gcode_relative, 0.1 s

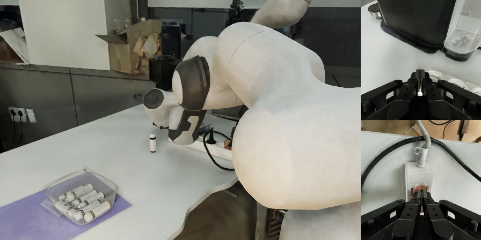R 451 -176 62, 31 26 -91, -15 96 22, 1. L 722 -134 62, 39 -67 -63, -87 -49 -1, 2. Camera -40 698 555, 60 -70 -38, -76 -65 0

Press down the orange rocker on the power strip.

T1 G91 G1 X-0.4 Y-0.5 Z10.1 A0.0 B0.0 C0.0 S0.0
T2 G91 G1 X0.0 Y0.0 Z0.0 A0.0 B0.0 C0.0 S1.8
